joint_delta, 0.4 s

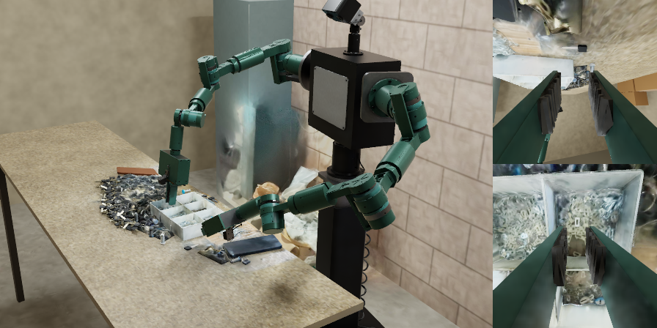R joints -13 89 0 -41 -103 -70 -135, 574 -119 65, 16 8 -98, 22 -97 -5, 17. L joints 20 38 12 -84 43 -12 65, 528 202 94, 35 -74 -58, 91 42 2, 25. Camera 947 1676 862, -32 -88 -34, -94 34 0

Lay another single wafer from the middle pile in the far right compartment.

R514489498473504487516500 L500500500500500500500501
